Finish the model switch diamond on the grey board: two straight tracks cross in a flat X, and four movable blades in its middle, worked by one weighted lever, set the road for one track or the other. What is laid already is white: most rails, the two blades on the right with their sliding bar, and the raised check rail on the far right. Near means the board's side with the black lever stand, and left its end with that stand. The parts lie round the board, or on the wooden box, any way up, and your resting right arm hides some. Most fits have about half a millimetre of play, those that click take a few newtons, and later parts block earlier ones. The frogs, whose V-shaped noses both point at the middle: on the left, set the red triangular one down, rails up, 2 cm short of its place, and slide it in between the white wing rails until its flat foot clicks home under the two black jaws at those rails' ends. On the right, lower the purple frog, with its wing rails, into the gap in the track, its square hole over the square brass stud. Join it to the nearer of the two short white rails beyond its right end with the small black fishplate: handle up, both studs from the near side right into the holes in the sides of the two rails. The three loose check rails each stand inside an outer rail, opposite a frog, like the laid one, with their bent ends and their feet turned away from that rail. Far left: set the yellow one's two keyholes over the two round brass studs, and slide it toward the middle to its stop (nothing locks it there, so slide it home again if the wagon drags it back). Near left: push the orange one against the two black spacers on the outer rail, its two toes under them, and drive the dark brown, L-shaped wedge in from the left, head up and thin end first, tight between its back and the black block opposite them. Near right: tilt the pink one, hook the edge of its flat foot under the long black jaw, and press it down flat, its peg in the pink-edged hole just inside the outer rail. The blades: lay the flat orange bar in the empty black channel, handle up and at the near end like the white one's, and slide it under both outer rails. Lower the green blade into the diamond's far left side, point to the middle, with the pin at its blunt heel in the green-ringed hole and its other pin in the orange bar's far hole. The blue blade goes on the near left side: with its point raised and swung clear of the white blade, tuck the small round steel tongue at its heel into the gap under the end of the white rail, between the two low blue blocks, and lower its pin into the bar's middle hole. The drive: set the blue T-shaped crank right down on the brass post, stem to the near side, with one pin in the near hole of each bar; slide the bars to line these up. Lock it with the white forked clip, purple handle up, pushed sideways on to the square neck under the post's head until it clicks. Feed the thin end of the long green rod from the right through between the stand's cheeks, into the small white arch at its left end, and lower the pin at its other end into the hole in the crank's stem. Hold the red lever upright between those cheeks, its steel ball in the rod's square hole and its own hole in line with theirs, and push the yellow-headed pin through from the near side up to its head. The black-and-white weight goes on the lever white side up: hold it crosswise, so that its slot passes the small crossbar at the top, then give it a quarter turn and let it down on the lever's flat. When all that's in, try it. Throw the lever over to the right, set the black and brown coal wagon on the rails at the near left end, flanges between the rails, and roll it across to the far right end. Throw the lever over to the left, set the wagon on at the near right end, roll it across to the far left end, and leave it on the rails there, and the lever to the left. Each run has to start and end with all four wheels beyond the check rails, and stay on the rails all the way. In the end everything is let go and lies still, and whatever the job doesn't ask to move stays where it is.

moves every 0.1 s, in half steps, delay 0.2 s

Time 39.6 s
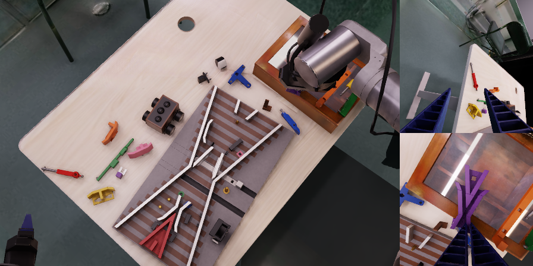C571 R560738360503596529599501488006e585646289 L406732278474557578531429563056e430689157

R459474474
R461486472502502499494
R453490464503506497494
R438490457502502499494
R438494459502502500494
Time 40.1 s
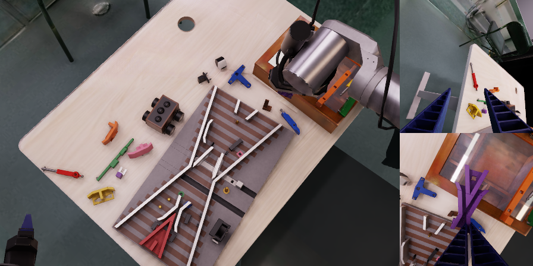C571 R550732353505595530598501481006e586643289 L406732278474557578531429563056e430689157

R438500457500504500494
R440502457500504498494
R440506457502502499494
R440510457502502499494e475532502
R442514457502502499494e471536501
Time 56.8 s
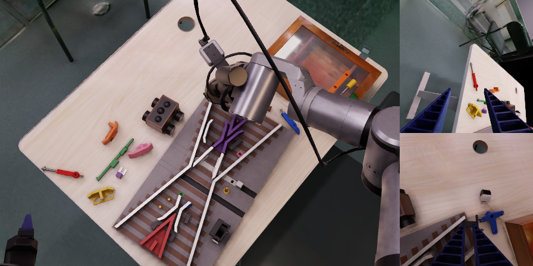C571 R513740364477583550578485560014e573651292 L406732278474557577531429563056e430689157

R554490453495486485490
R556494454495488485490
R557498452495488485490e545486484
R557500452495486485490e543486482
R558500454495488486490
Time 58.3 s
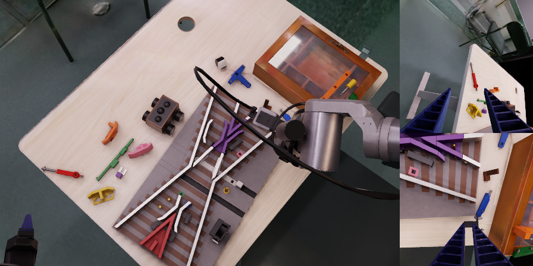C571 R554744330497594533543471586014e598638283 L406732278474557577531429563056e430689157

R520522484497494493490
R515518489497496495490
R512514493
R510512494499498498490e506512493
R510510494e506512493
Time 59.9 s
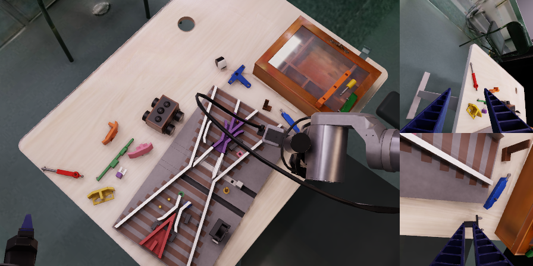C571 R560753325501595530535472589015e599641281 L406732278474557577531429563056e430689157

R502512500
R500508500
R500506500
R500506500
R502508500
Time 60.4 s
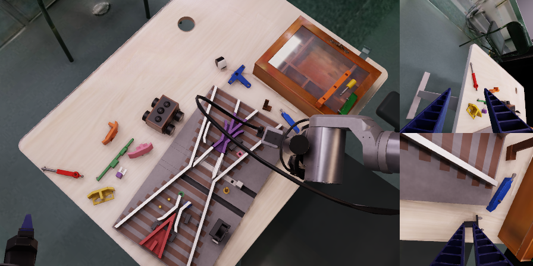C571 R560755325501595530535472589015e598643281 L406732278474557577531429563056e430689157

R500508500
R500506500
R500500500
hold
R500498500
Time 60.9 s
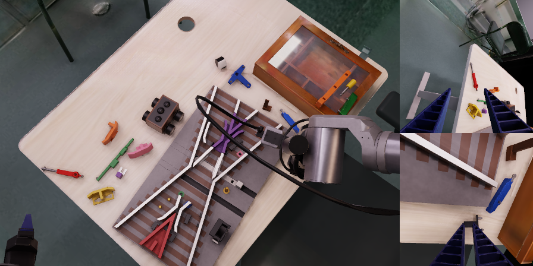C571 R560755326501595530535471589015e598643281 L406732278474557577531429563056e430689157

hold
R500500500500500500515
R500500500500500500515
R500500500500500500512
hold
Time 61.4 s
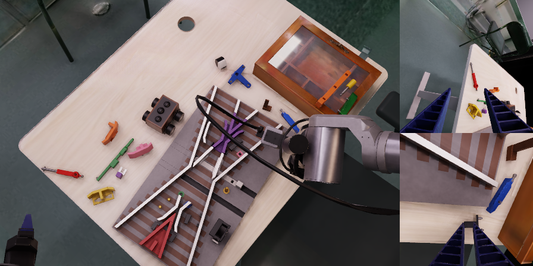C571 R560755326501595530535472589027e598643281 L406732278474557577531429563056e430689157

hold
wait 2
R499484485
R498468473
R499462477502508500500
R499466487503518503500
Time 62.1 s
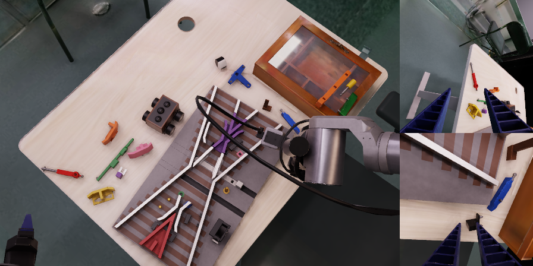C571 R560752323501595530535472589027e599642281 L406732278474557577531429563056e430689157

R499480496505528505500
R500492500504534507500
R500498500504536507500
R498500500506536508500
R498500500506536508506
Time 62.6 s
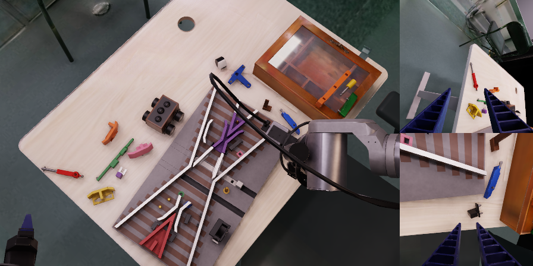C571 R561748321506594533562471573027e600640280 L406732278474557577531429563056e430689157

R499500498506536508506
R500498502508536508506
R498500500506536510500
R500500500506536510500
R500500500508536508500
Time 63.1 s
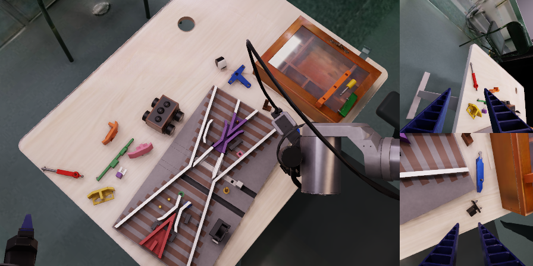C571 R561748321510593536583473549035e600643279 L406732278474557577531429563056e430689157

R500500500510534509506e505524489
R499500498508534510506e505524487
R500500498508536510506
R500498502510536511500
R498500500510536511500
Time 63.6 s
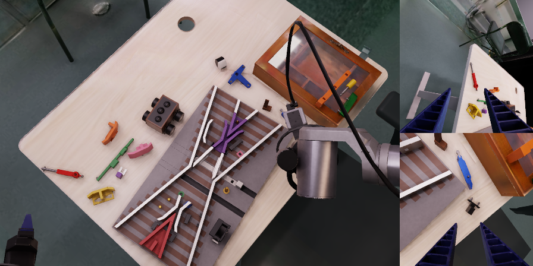C571 R561747321514591539596478516041e601647277 L406732278474557577531429563056e430689157

R500500500510534511500
R498500500510534511500
R500500498510534511500
R498500500512534511500
R502500500512536511500
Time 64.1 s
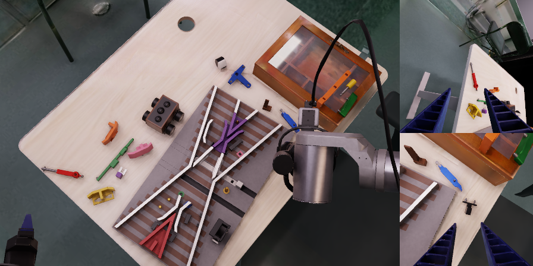C571 R561748321519589542598488482043e601651276 L406732278474557577531429563056e430689157

R500500498512534511500
R500500500512534511500
R499500498506518508500
hold
hold
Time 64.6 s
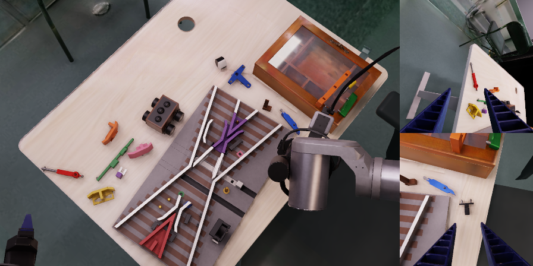C571 R561748321523587544590499455043e601654274 L406732278474557577531429563056e430689157

R499498504
R501498504
hold
hold
hold
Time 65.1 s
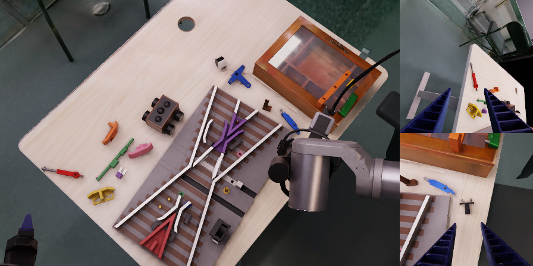C571 R561747321522587544590500456043e601655273 L406732278474557577531429563056e430689157

hold
R501508504500500500482
R504514507502498499482
R503518507502498499489
R503520503500496500500
R503516503
R505516503
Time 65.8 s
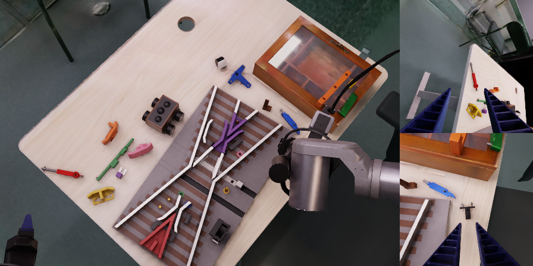C571 R562750323522586546590500457026e601656273 L406732278474557577531429563056e430689157

R503518505500498498500
R503518505500496498500
R501516504
R501514506502498500500
R500510502
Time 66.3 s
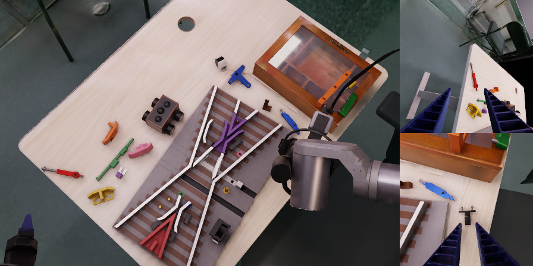C571 R563754325522585547591499459026e600657272 L406732278474557577531429563056e430689157

R500512500
R502514500
R500512500
R500506502
R498506500
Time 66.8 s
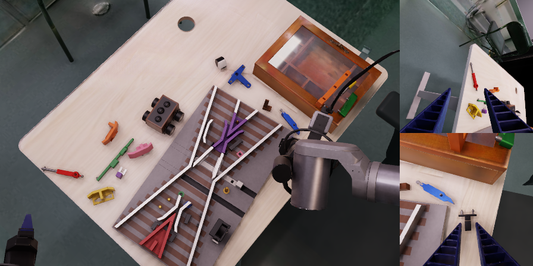C571 R564756326521585548591500459026e600658272 L406732278474557577531429563056e430689157

R498504500500500500474
R497502497500498500474
R497502497498498500487
R497502497498500500491
R497502497500500502491
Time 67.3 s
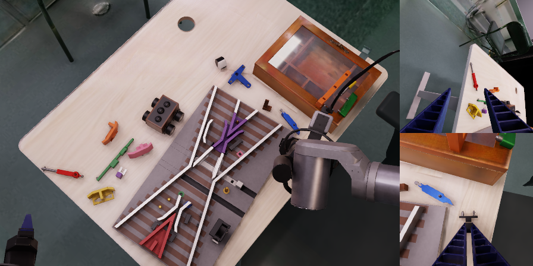C571 R564757326521585548592500460009e600659272 L406732278474557577531429563056e430689157

R499502498500500502491
hold
hold
hold
hold
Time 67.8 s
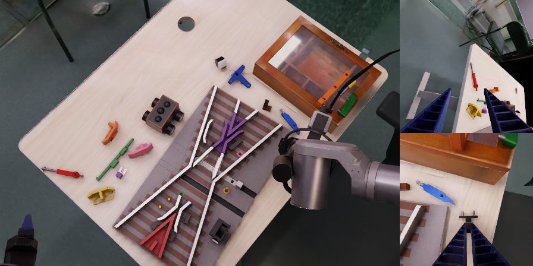C571 R563757326521585548592500460009e600657272 L406732278474557577531429563056e430689157

R500482498
R500462498
R490450508498488500491
R480452514496478501491
R471458520497470503491
R468464521497466503491
R465470518495466503491
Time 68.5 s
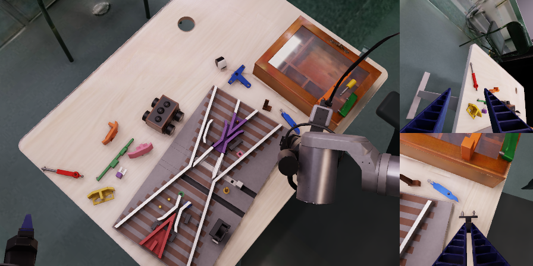C571 R561748326514587547596499473009e602651274 L406732278474557577531429563056e430689157

R464474522498466501491
R460480523500464502491
R460484521500466502491
R461488524501466502491
R459490525501466502491
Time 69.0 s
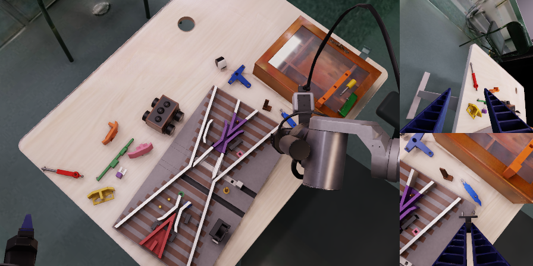C571 R551743330498589545600500506010e603644276 L406732278474557577531429563056e430689157

R462496522503466503491
R460498523505466505491e496508501
R462508520503466503491
R462510522505468503491
R467512519507468504491
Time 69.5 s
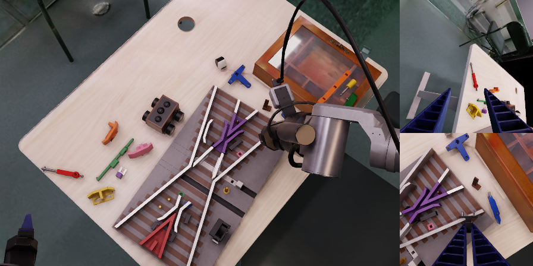C571 R541743335481588543593501538010e601644278 L406732278474557577531429563056e430689157

R472514516507470504491
R483510510505480503491
R487510509503488503491
R489510510504490501491
R488510507504492501491
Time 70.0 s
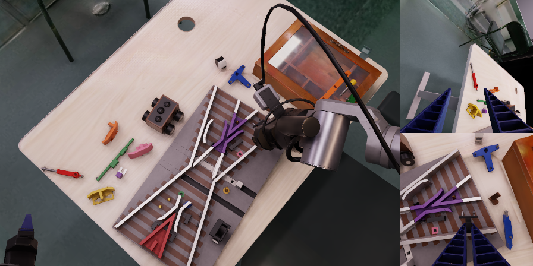C571 R535746338469586542582501558010e600647279 L406732278474557577531429563056e430689157

R488508507504492501491
R490508508504492501491
R490508508503492503491
R490508506503494503491
R495504505
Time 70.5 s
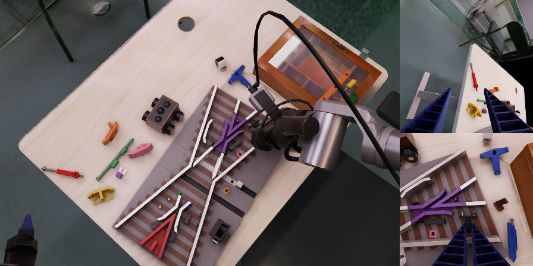C571 R533749339465584541577500564010e598648279 L406732278474557577531429563056e430689157

R497500503
hold
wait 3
R498504500500498500505
R498508500499498498500
R500512500
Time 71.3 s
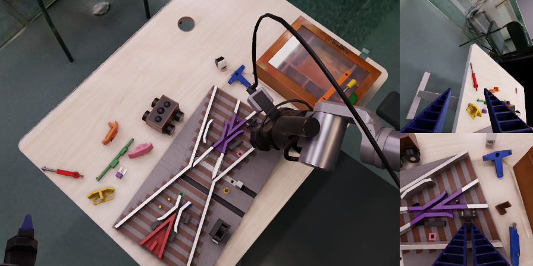C571 R532750339464584542576500565010e598650279 L406732278474557577531429563056e430689157

R499510504
R500512502
R498512501
R498506501
hold
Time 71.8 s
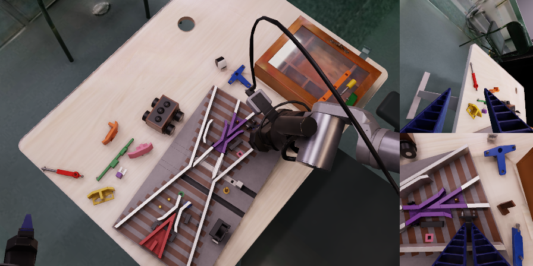C571 R532753339465584541576500565010e597651279 L406732278474557577531429563056e430689157

R498500501
R495500505
R495500505
R495500505
R497500505
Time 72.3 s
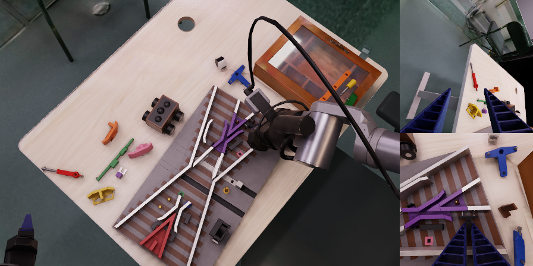C571 R531753340465584541576500565010e596652280 L406732278474557577531429563056e430689157

R497500505
R497500505
R495500503
R497500503
R497500503
